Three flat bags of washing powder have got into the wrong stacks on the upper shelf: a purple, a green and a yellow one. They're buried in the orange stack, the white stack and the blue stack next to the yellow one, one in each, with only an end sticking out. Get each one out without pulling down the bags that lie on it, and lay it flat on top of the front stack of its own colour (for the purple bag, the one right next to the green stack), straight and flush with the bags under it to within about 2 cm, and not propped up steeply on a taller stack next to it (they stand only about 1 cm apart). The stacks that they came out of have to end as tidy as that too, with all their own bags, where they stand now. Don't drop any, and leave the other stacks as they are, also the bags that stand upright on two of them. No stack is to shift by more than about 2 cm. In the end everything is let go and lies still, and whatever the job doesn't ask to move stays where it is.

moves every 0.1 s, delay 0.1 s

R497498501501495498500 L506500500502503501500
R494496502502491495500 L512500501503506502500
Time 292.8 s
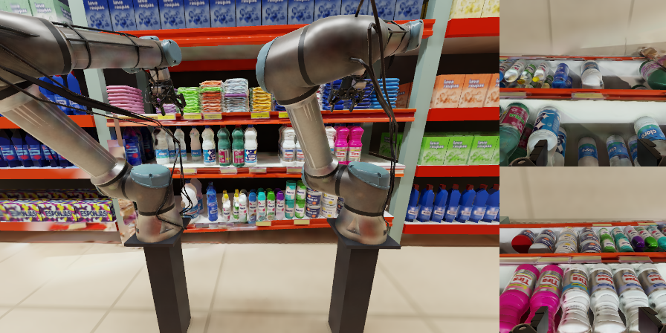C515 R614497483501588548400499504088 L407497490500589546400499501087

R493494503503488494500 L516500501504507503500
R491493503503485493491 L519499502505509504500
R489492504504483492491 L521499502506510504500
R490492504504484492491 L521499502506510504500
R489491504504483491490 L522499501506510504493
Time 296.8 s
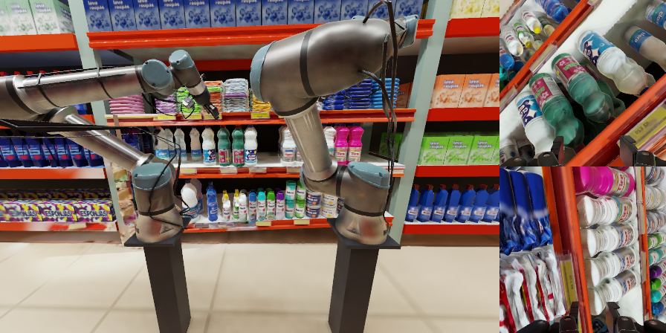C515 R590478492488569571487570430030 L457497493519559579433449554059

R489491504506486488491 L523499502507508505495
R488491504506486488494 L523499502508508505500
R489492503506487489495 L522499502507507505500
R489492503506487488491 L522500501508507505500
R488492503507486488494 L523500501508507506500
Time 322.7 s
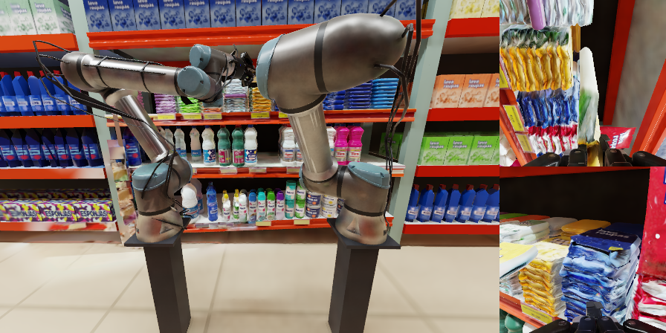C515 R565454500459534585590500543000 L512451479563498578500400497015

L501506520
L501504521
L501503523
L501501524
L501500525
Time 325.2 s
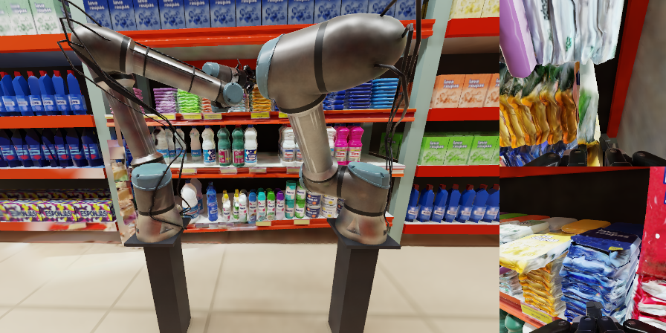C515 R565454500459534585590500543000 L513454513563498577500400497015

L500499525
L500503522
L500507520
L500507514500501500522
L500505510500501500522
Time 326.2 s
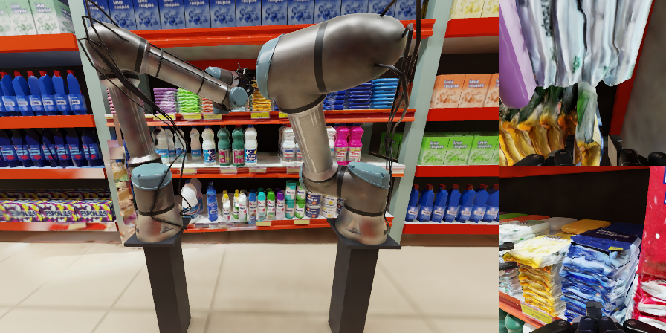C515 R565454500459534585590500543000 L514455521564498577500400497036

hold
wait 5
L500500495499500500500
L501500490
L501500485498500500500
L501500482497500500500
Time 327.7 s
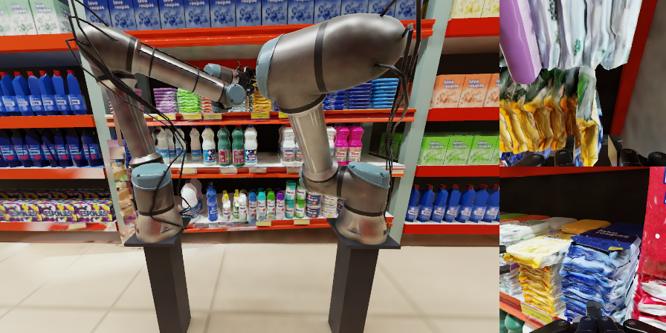C515 R565454500459534585590500543000 L515455516564500577500400499036

L515502496499500500476
L516501498500500500468
L518502499500500500475
L514501504500500500480
L510501509500500500487
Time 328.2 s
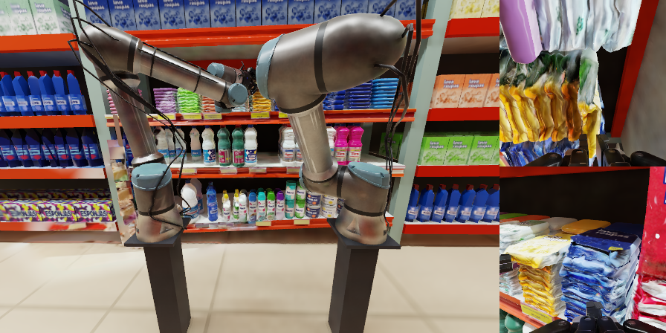C515 R565454500459534585590500543000 L519456515564500577500400500010

L506500514500500500493
L503500517
L502500519
L501500520
L501500520
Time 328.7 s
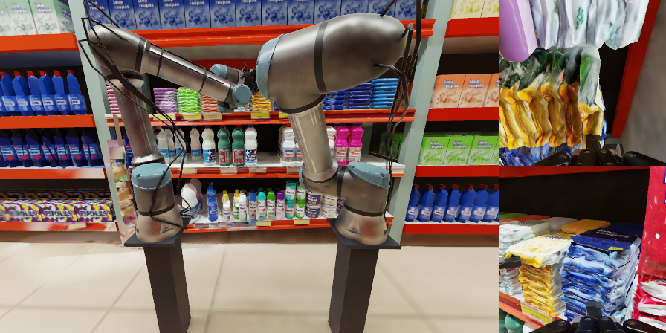C515 R565454500459534585590500543000 L521456518564500577500400500000

L501500521
L500500516
L500500511
L500493494
L499486480
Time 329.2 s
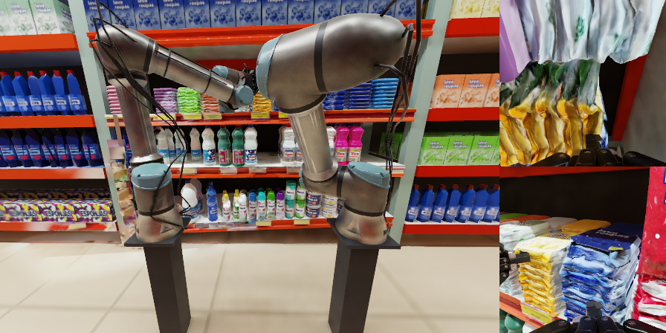C515 R565454500459534585590500543000 L521456524564500577500400500000

L499479468500500500526
L498475460500500500526
L498480468500500500526
L498486477500500500526
L499492487500500501519
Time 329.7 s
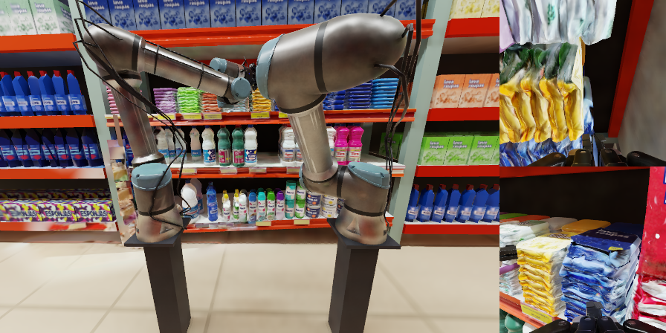C515 R565454500459534585590500543000 L521450515564500577500400500013

L499497493500500501505
L500499497
hold
hold
hold
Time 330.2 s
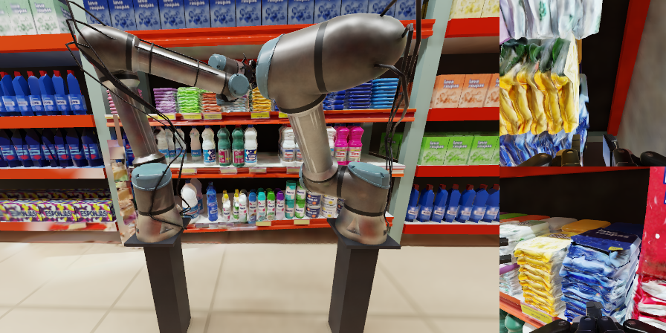C515 R565454500459534585590500543000 L521449513564500577500400500026

hold
hold
R494500499 L496501497500500499510
R488501500 L492502494500500499510
R482501500 L488502491500500499509
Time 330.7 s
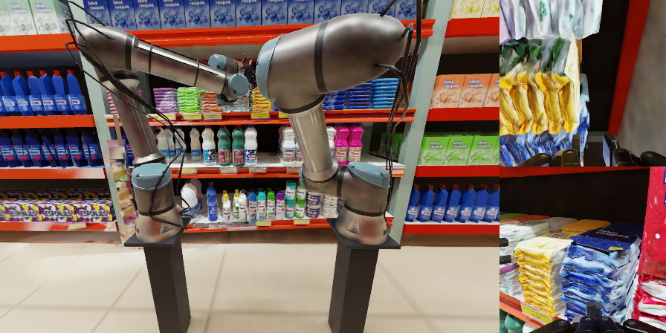C515 R565454500459534585590500543000 L520449513564500577501400500026

R479502500500499500500 L486502490500500499509
R477502500 L484502489500500500505
R476502500 L484502488
R477502501 L484503489
R476502501500499500500 L484503489500500500506
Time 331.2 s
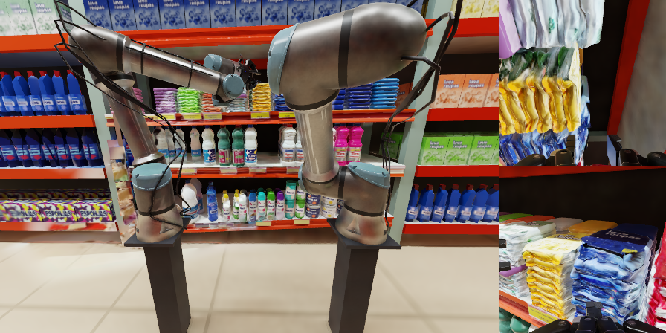C515 R558454500459534584590500544000 L516449510564500577500400500035

R476502501 L484503490500500500506
R476502501500498500500 L483503491500500500506
R475502500 L483503491500500500506
R475502500 L482503491
R475501500 L482503491
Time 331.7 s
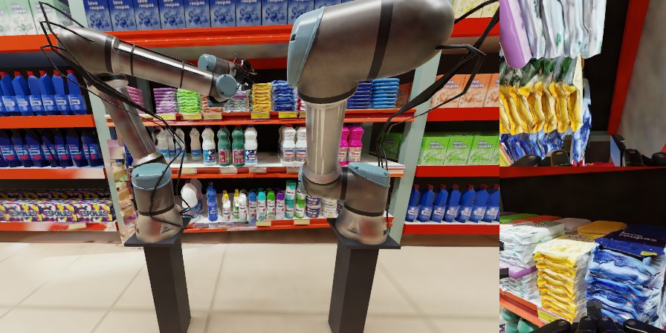C515 R551454500458534584589499545000 L511450507564500577500400500041

R476501501499499500500 L483503491
R477501501 L482503493
R476500501500499500500 L482503494
R476500500 L481503496
R475500500500498500500 L480503497
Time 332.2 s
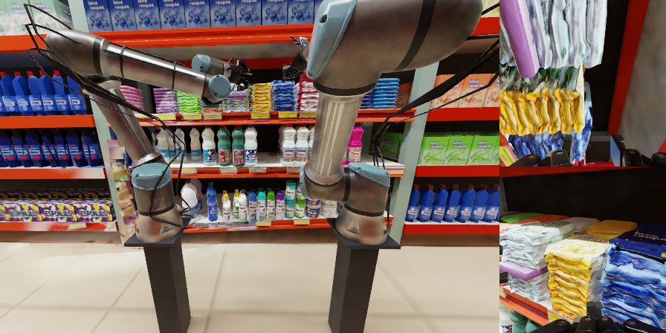C515 R544454500457535583589500546000 L506451504564500577500400500041

R475500500 L480503497
R475501500 L480504497
R476501501 L481503497500499500500
R476501501 L481503498
R476500501500499500500 L481503498
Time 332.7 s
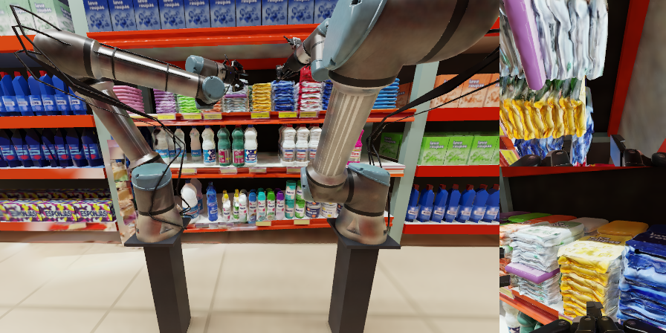C515 R537455500455535583588500548000 L500452503564500577500400500041

R476500500 L480503499
R475500500 L480503499
R475500500500498501500 L479503499
R475500500 L479503500
R476500500 L480503500
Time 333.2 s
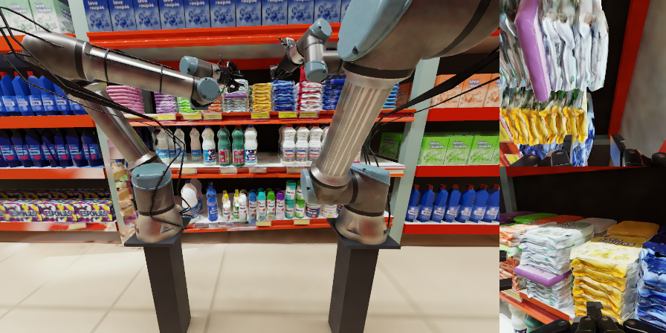C515 R529455500455535582587500548000 L494453503563500577501400500041

R476500500 L480503500
R476501500 L481503500
R476501501501499500500 L480503499
R475501501 L480503499
R475500501 L480503499500499500500
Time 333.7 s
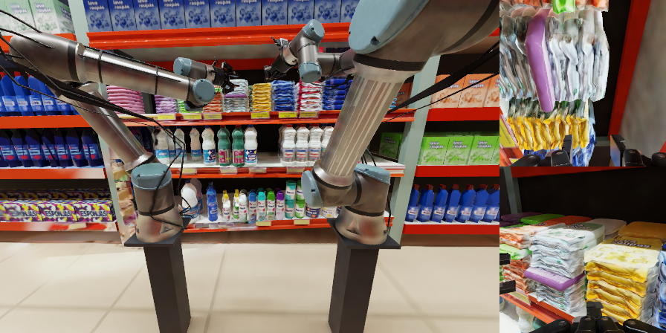C515 R522455500453534582587500550000 L488454503563500577501400500041

R475500500500498500500 L480503499
R476500500 L481503500
R476500500 L480503500
R476500500 L480503500
R475500500 L480503500
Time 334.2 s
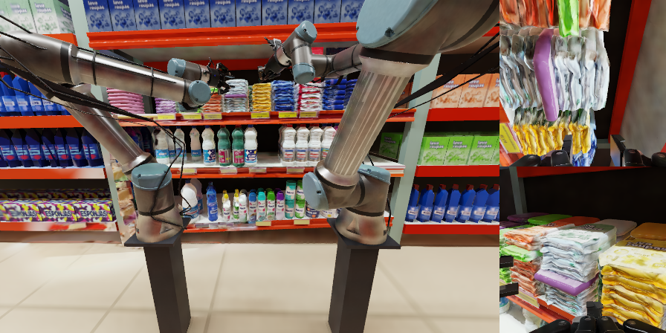C515 R515455500452534581586500551000 L482455503563500578501400500041

R475500500500499500500 L480503499
R475500500 L480503499
R475501500 L479503499
R476501500500499500500 L480503500
R476501500 L480503500
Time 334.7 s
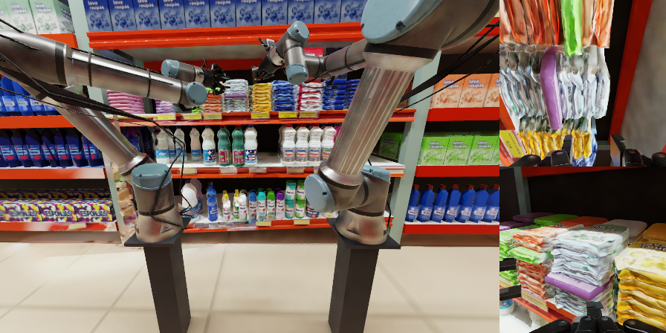C515 R507455500451534580586500552000 L476456502563500578501400500041

R476500500500498500500 L480503500500499500500
R476500500 L480503499
R475500500 L480503499
R475500501 L480503499
R475500501 L480503499
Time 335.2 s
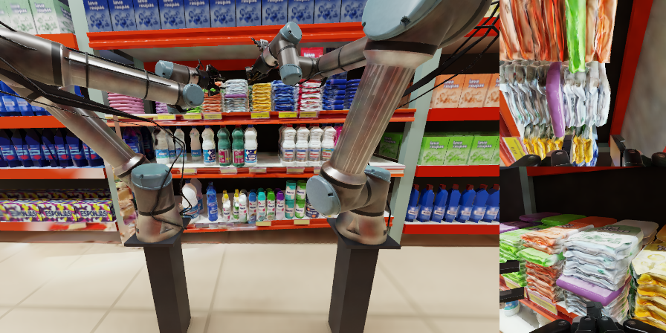C515 R500456500450535580585500553000 L470457502562500578501400500041

R476500501500499500500 L481503500
R476500500 L480503500
R476501500 L480503500
R475501500501498500500 L480502499
R475501500 L480502499
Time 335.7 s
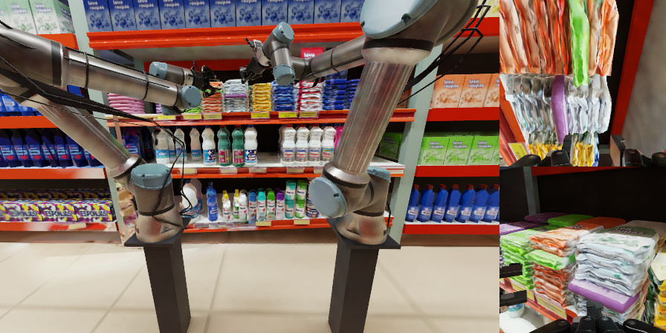C515 R493456501450535579584500554000 L464458502562501578501400500041

R475501500 L480502499
R475500500 L479503499
R476500500 L480503499500499499500
R476500500500499500500 L480503499
R475500500 L480503500
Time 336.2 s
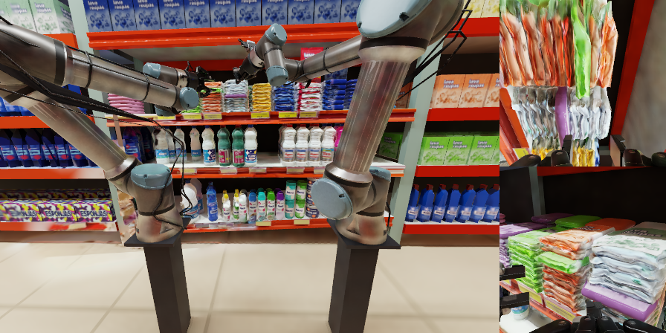C515 R486456501448534579584500555000 L458459502562500579501400500041

R475501500 L480503500
R475501500500498500500 L480503500
R475501500 L480503500
R476500500 L481503500
R477500500 L482503500
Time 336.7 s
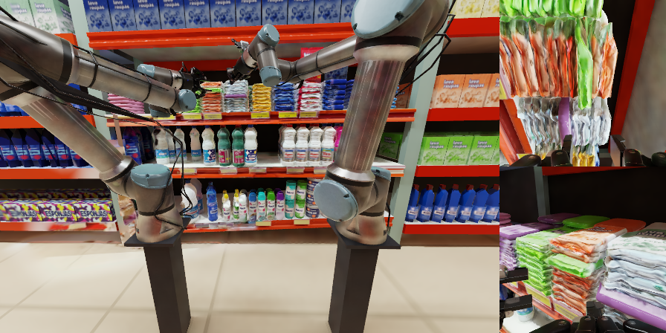C515 R478456501447534578583500556000 L452459502561500579500400500041

R482500500 L486503500
R483500500 L487503500
R484500500 L488502500
R485500500 L488502500
R485501500500499500500 L488502500
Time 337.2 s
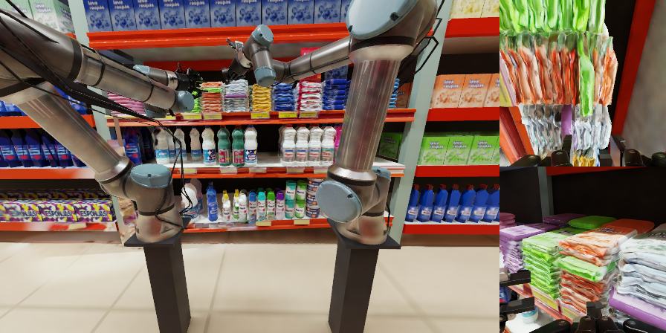C515 R473456501447534577582500557000 L448460501561500579500400500041

R486501501 L489502500
R487501501 L490501500
R489500501 L491501500
R490500500 L492501501
R491500500 L493500501
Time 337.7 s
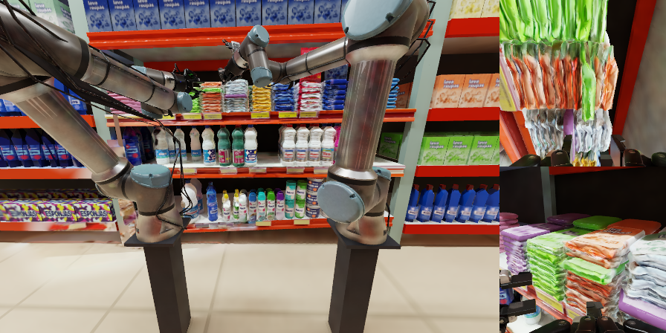C515 R469457501446534577582500557000 L445461501561500579500400500041

R492500500 L493500501
R492500500 L494500500
R493500500 L494500500
R493500500 L495500500
R494500500 L496500501
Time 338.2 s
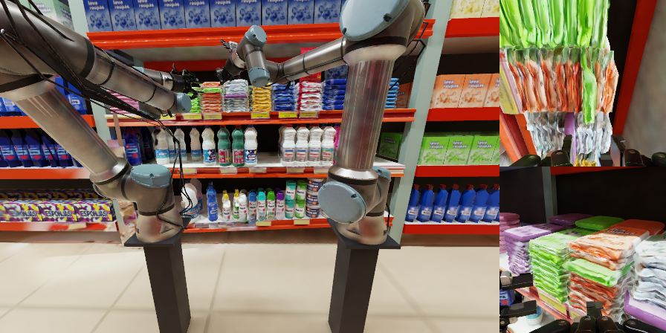C515 R466457501446534577582500557000 L443461501561500579500400500041

R495500500 L496500501500499500500
R495500500 L496499501
R495500500500499500500 L496499500
R495500500 L496499500
R495500500 L496499500
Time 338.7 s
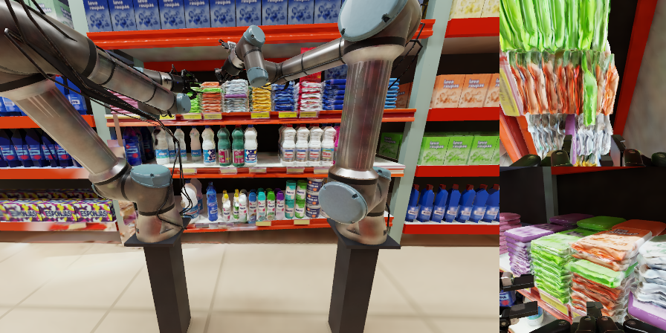C515 R465457501446534577582500557000 L441462501561500579500400500041

R495500500 L496500500
R495501500 L496500500
R495501500 L497500500
R495501500 L497500501
R496500500 L497500501
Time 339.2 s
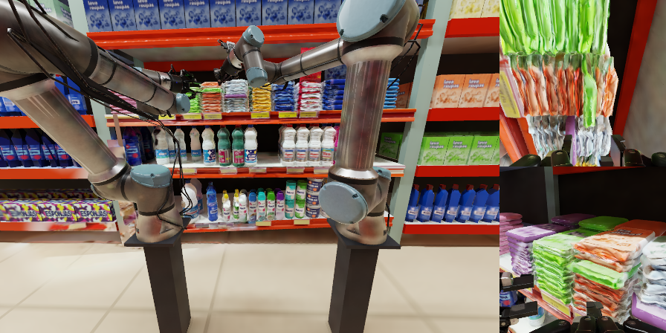C515 R464457501446534576581500558000 L440462501561500579500400500041

R497500500 L498500501
R498500500
hold
hold
hold
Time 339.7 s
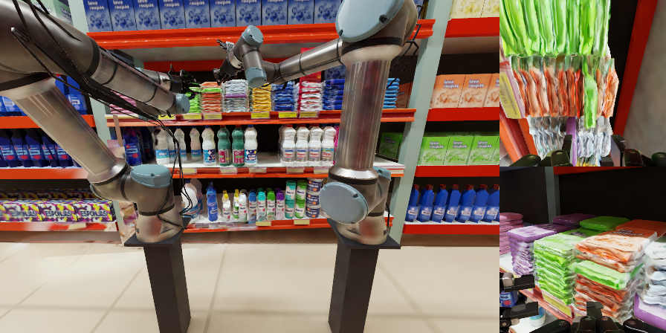C515 R463457501446534576581500558000 L440462501561500579500400500041

R496500505 L500499505
R493499509500499500500 L501499511
R489499514 L501499515
R489499514 L501499516
R489500516500498500500 L501500517500501500500
R488500517 L502500518
R487500519 L502500520
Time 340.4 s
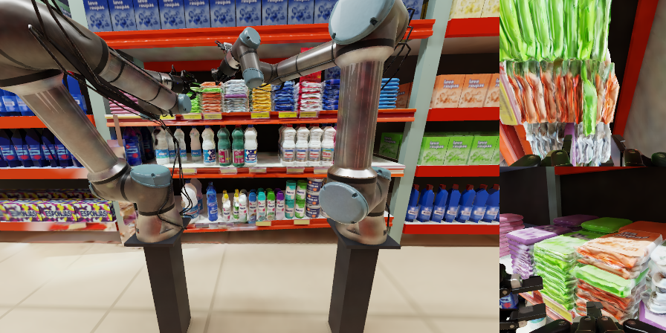C515 R460456504445534576581500559000 L440461506561500579500400500041

R489500517500498500500 L502500518
R488500518 L501500518500502500500
R488500518500498500500 L501500519
R487500519 L501500520
R489500517500498500500 L501500518
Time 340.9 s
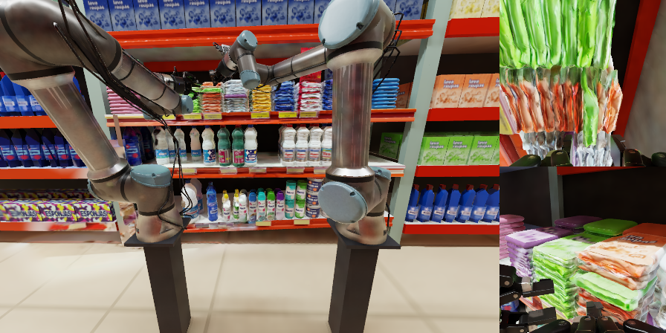C515 R456456510443534575580500560000 L440461511562500578500400500041

R489500517 L502500518
R489500517500498500500 L502500517
R488500517 L502499517
R489500517500498500500 L502499516500501500500
R490500517 L502499514
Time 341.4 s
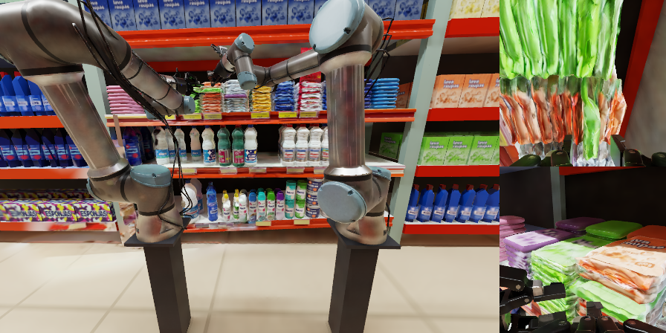C515 R452456514442534574579500562000 L441461517563500578500400500041

R491500516 L501500513
R492500515 L501500511
R493501513499499499500 L501500510
R494501512 L501500509
R495501510 L501500507
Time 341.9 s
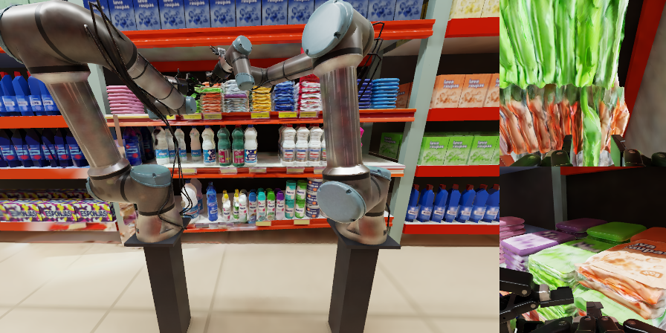C515 R449456519441534573578500563000 L441461521563500578500400500041

R496501510 L501500507
R497501509 L501500506
R498501509 L501500506
R499501509 L501500506
R499501508 L501500505
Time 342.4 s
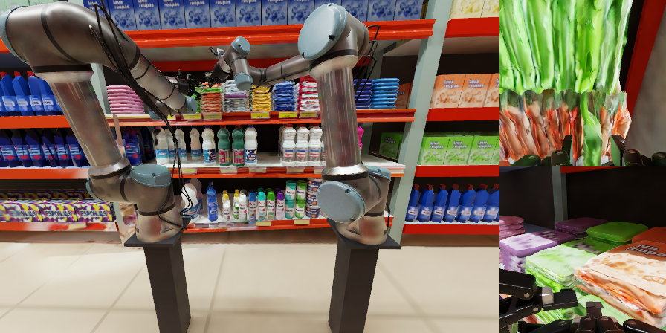C515 R448456521441535573577500563000 L441461523563500577500400500041

R499501507 L501500505
R499501507500499500500 L501500504
R500501505 L501500503
R500501505 L501500503
R500501505 L501500503
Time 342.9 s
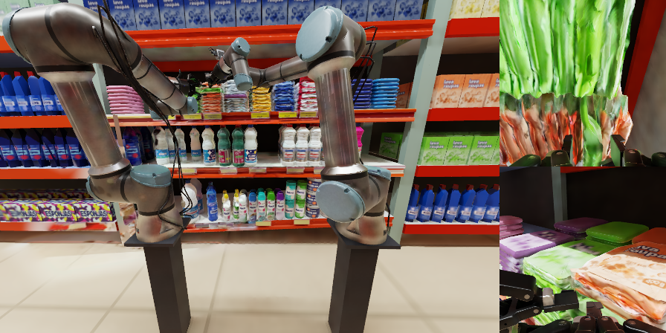C515 R447456523440535572577500564000 L442461524563500577500400500041

R500500505 L501500503
R500500505 L501500503
R501500505 L501500503
R501501505 L501500503
R501501505 L501500503
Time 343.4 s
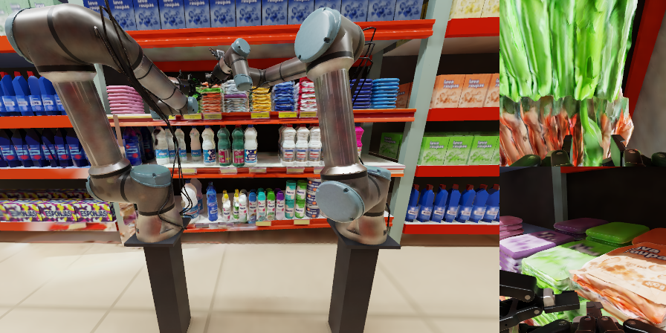C515 R447456524440534572577500564000 L442461525563500577500400500041

R500501505 L501500504
R500501505 L501500504
R500501505 L501500504
R501501505 L501500503
R501501504 L501500501500500500460
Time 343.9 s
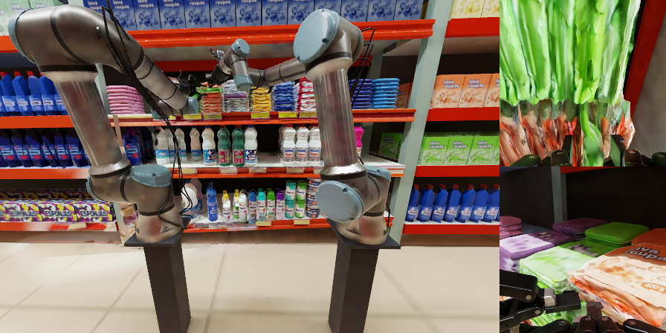C515 R447456526440534572577500564000 L442461526563500577500400500041

R501501503 L500500500500500500460
R501501502 L500501500500500500460
hold
L500501500500500500466
L500501500500500500480
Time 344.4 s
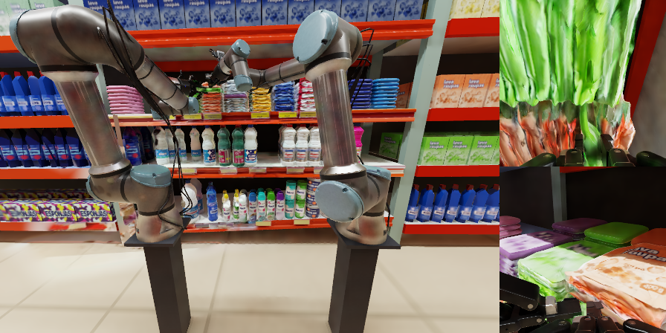C515 R447456526440534572577500564000 L442461527563500577500400500016

L500500500500500500489
L500500499500500500489
L500500500500500500489
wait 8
L500499494
L500499488
L500499482
L500499478
L500499476
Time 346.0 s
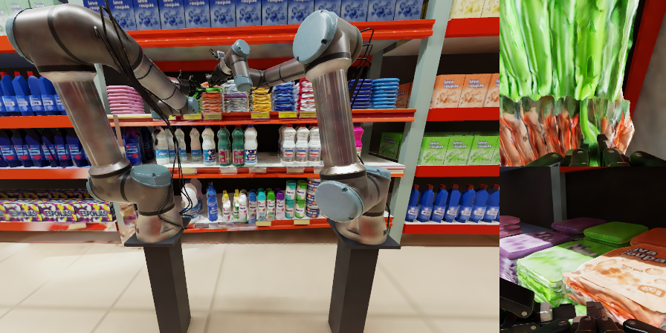C515 R447457527440535572577500564000 L442461525563500578500400500011

L500499475
L500499475
L499499474
L499500474
L499500474
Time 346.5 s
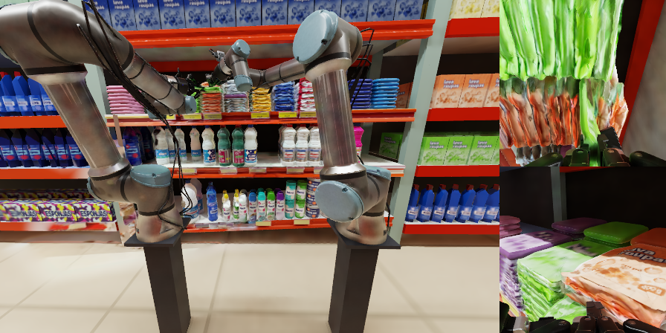C515 R447457526440535572577500564000 L442461517563500578500400500011

L500500474
L500500475
L500500475
L500500475
L500500475
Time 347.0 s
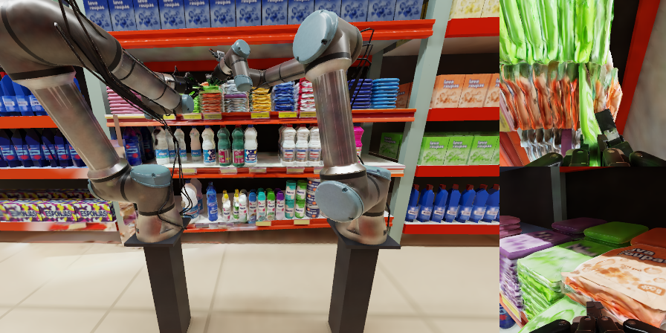C515 R447457526440535572577500564000 L442461510563500578500400500011

L500500475
L500500475
L500500475
L500500475
L500500475
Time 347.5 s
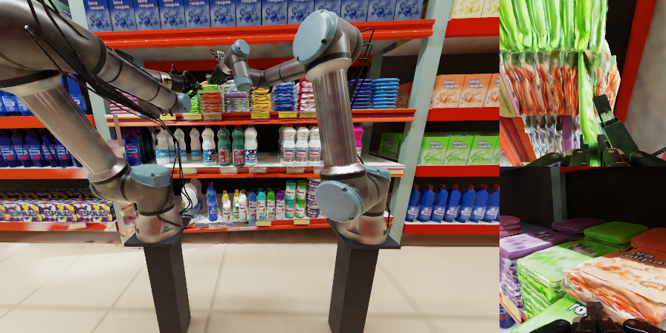C515 R447457526440535572577500564000 L442461502563500578500400500011

L500501475
L500501475
L500501475
L500501475
L500501475
